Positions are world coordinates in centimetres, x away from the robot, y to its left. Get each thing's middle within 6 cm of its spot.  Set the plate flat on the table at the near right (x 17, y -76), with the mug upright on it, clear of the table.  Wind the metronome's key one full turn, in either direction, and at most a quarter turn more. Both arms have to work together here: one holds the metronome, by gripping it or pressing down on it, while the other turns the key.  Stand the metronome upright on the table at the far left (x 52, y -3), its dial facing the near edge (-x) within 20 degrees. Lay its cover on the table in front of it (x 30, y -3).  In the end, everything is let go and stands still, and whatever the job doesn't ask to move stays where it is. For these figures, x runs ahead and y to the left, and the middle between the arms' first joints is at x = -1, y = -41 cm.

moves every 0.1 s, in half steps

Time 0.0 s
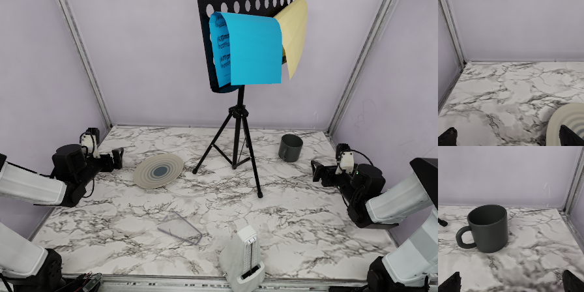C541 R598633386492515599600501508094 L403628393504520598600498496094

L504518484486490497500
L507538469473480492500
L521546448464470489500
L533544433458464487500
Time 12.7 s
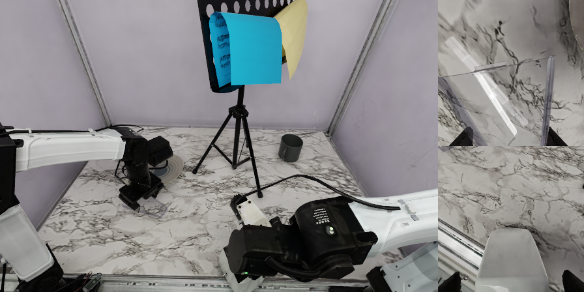C541 R517624307472581551587498550094 L442646348491600501559504581065

R495534507494494498500 L412496543504502499490
R497530503494494498500 L413496545504502499490
R498526499495494496500 L413500545507502498490
R501524498493496495500 L414502543506502500490
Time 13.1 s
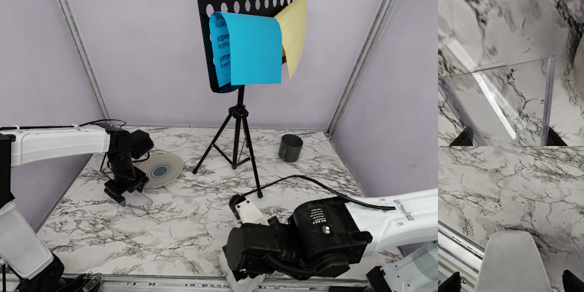C541 R516625308471581551587499550094 L429647354492600500556504583065

R501524498493496495500 L414504543506502500490
R503520499495496496500 L414504543506502500490
R503514499496496499460 L413508545506502500490
R499506497498498499460 L412512545506502500490
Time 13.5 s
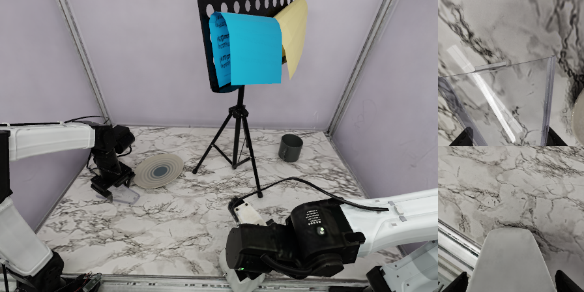C541 R517628307473583549586498552070 L417648360493600502552502585065

R498500499499500502460 L416520544506500502490
R498496499499500502460 L420530544504500501490
R498496499499500502460 L440540531501500503490
R498496499499500502460 L456546522501500503490
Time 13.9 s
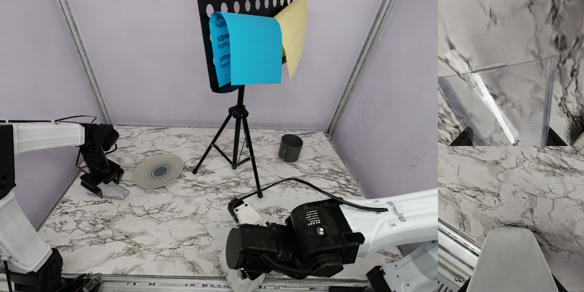C541 R517628307473583549585498552060 L406652365493600502549502587065

L474540512
R498496499 L485536507
R498480499 L487526506
R498468499 L487520506502500501490
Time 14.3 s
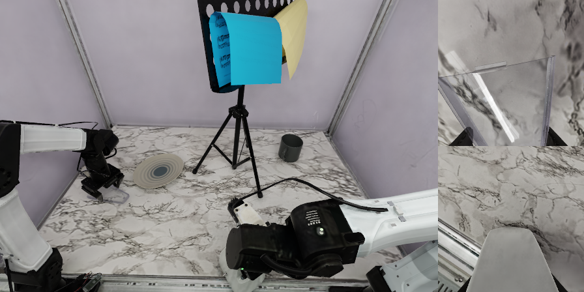C541 R517628307473583549585498552059 L405657365493600502550502587065

R498462499 L487516506
R498454499 L488514504
R497448503 L489512502
R494444506504502506490 L489512500
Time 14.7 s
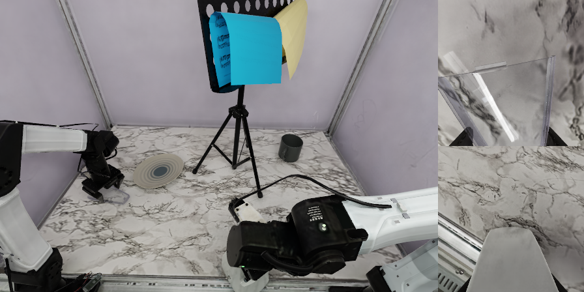C541 R518627306474585545585498553059 L405658365493600503550501587065

R490442509508502507490 L489510502
R490444509508502507490 L489512502
R491450512508502507490 L489510500
R491456512508502507490 L488514498
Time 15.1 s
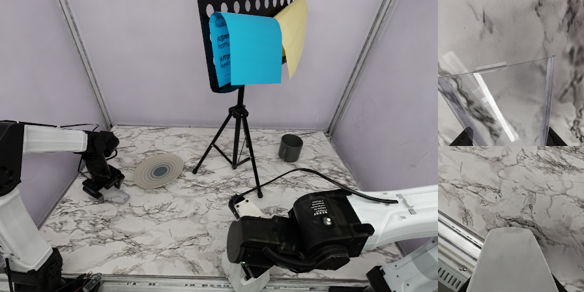C541 R518624306474585545585498553059 L405659365493600503550501587065

R491460512508504507490 L489516496497500501490
R491462512508504507490 L488514498
R490462511507504509490 L489510500
R490466511507504509490 L489508500
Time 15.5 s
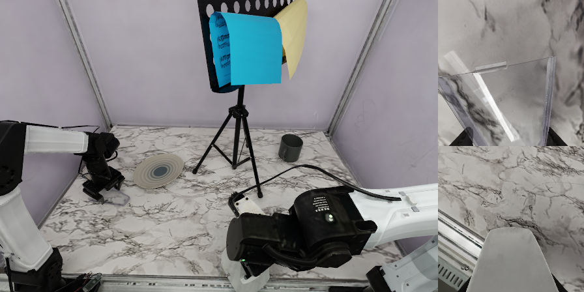C541 R517622306474585545585498553059 L405660365493600502550502587065

R494476511508504507490 L489506500
R498486510508504503490 L489506500
R501490509508502503490 L489506500
R502492507 L489504500
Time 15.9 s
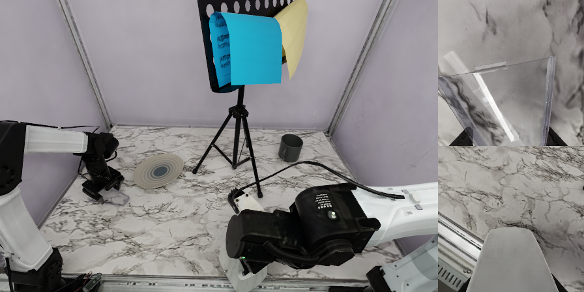C541 R516620307473584548585498552059 L404660365493600502549502587065

R499496504 L494504500
R499496502 L496502501
hold
hold
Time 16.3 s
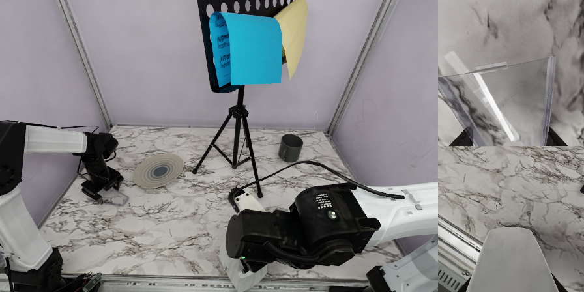C541 R517619308473583549585498552059 L404660365493600502550502587065

hold
L498502499499500502529
L498502499499500502529
L500500500499500502523
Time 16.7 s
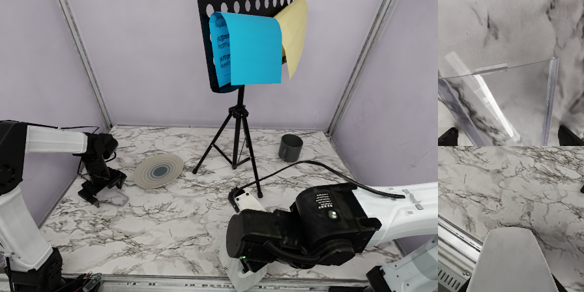C541 R516619308472583549585498552059 L404661365493600501550502587092

hold
hold
R501504498
R487504508499504497490
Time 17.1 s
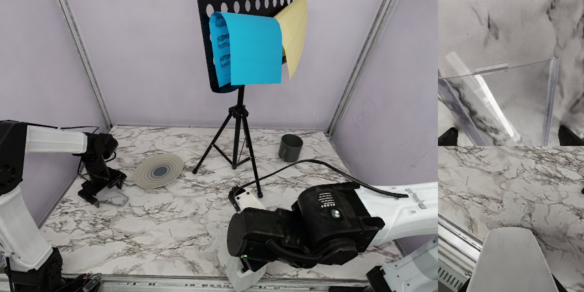C541 R516618308471582549586499552059 L404661365493600501550502587092

R472500520499506497490
R450496533499510497490 L501478492497500501500
R431494543499514497490 L500458481493498502500
R424494547497514497490 L510432491500494500500
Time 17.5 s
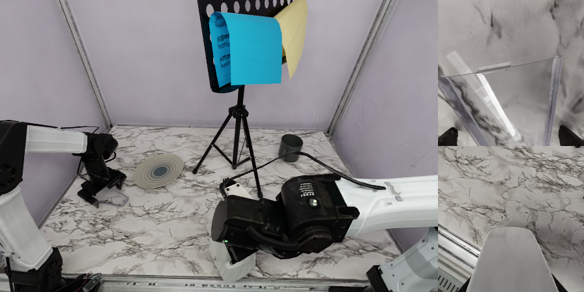C541 R509617312472582550588501547059 L404660364493600499550504587092

R426498546497514497490 L518406504511492498500
R432504546498514495490 L536398519531486492495
R435508545496514494490 L549404524543482486495
R436514543496514494490 L563422519549480482491
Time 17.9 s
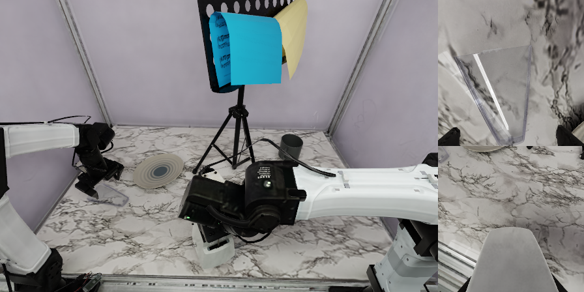C541 R497616320475582552591502541059 L406648366494599511546493589087

R435518545496516494490 L570440513551478478494
R438522543496518494490 L573452516554478475490
R438526543496518494490 L576454525558478474494
R443532541496516494490 L578456537561478473490
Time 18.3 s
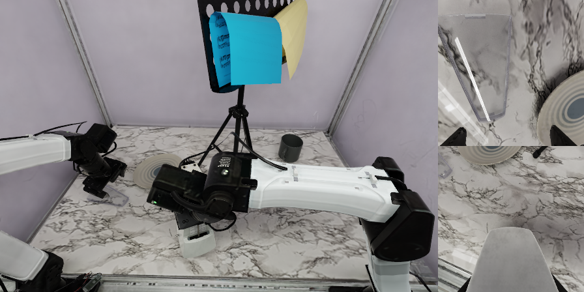C541 R485617326477582553593503536059 L415644365501595532538470588076

R450538539496516494490 L577460545563478472493
R468544529496512494490 L575468551565476473489
R482548519496510492490 L575472552568476471493
R499544508497506490490 L572472547570474470488
